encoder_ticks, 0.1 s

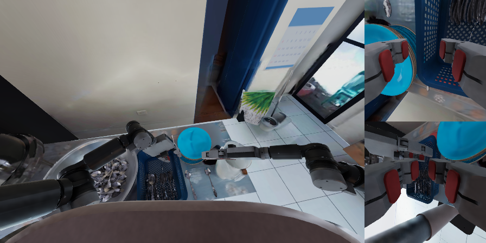R joints -87 41 -146 134 32 -42 -123, 357 -120 313, 25 73 -64, 20 -68 -70, 26. L joints -114 -107 140 -64 -18 72 114, 426 58 139, 9 -36 -93, -22 90 -37, 71. Torso joints 278. Base. Head 0 50. Camera 78 0 943, 63 0 -77, 0 -100 0
1053,2519,381,3572,2416,1575,652,26,746,835,3636,1323,1846,2870,3349,71,278,0,0,2048,2048,2620

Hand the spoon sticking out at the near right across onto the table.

1053,2519,381,3572,2416,1575,652,33,746,835,3636,1323,1846,2870,3349,70,278,0,0,2048,2048,2620
